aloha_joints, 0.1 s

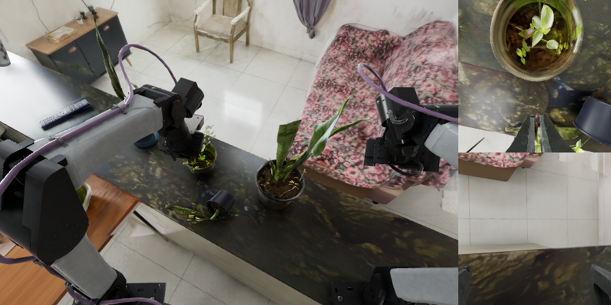R joints 0 81 67 -61 32 17, 288 -398 201, 23 -53 -82, -42 -81 41, 89. L joints -26 101 85 -61 -2 -12, 340 154 162, 21 -6 -98, -24 -97 0, 4. Camera -42 41 692, 59 0 -80, -1 -100 0
[-0.453, 1.758, 1.482, -1.073, -0.041, -0.204, 0.04, 0.005, 1.411, 1.174, -1.067, 0.561, 0.303, 1.00]

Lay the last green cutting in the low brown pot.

[-0.414, 1.871, 1.574, -1.049, -0.062, -0.244, 0.02, 0.005, 1.411, 1.174, -1.067, 0.561, 0.303, 1.00]
